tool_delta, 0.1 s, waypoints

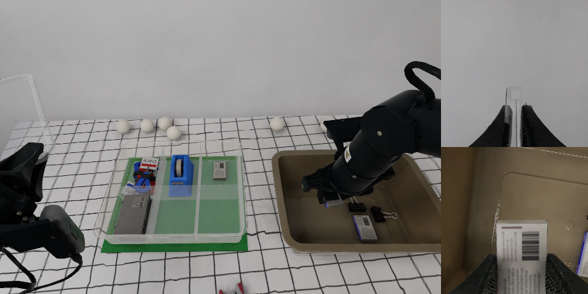R 191 426 282, -3 98 21, 99 -1 15, 30. L -264 277 254, 6 0 100, 0 100 0, 6. Camera 546, -2 73 69, 100 3 0

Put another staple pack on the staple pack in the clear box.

R555444501503499488494 L500500500499500499494
